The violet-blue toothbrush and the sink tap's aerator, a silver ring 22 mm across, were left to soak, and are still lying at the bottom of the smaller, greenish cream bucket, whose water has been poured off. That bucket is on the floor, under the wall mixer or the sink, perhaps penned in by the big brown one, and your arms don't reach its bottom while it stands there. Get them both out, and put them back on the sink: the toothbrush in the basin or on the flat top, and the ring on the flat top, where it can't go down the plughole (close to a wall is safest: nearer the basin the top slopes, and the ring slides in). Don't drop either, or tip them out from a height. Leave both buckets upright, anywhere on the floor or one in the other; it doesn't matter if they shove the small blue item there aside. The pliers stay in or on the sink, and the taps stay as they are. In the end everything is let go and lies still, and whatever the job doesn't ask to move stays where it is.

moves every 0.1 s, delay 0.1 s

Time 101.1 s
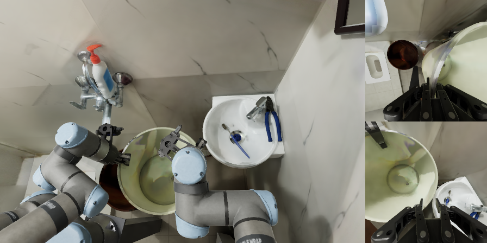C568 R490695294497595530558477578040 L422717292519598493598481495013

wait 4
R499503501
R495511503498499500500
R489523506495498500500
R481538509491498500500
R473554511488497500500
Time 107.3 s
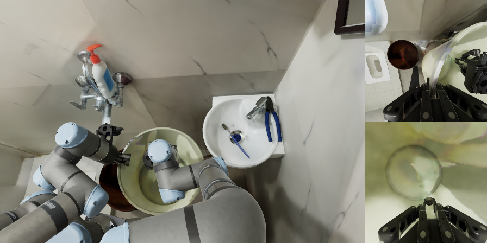C568 R469744298504600509498491600021 L422717292519598493598481495013

R526422519518461491490
R526425515517463490490
R526430512516465489490
R524436509515468488490
R522443506514472488490
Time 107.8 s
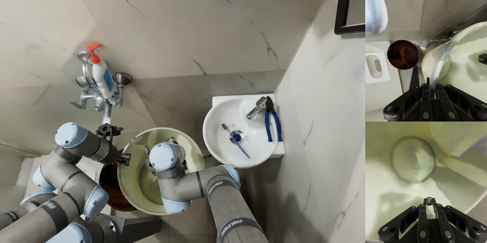C568 R477721303504596528459476588021 L422717292519598493598481495013

R519451504512476489490
R516460502510481491490
R512471501507486493490
R508481501505491496490
R505489501503495497490
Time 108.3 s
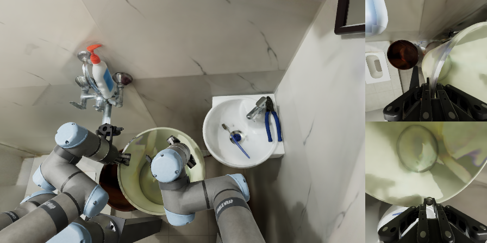C568 R482707304506591540437472572021 L422717292519598493598481495013

R502494501502497499490
R501496501
R501498501
hold
hold
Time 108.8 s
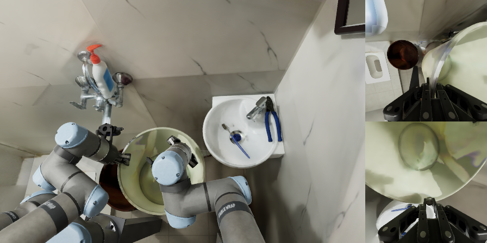C568 R483705305506591542434472569021 L422717292519598493598481495013

hold
R500500502
R502500509499498499490
R504501519498494497490
R508502532497489495490
R512504544496484493490
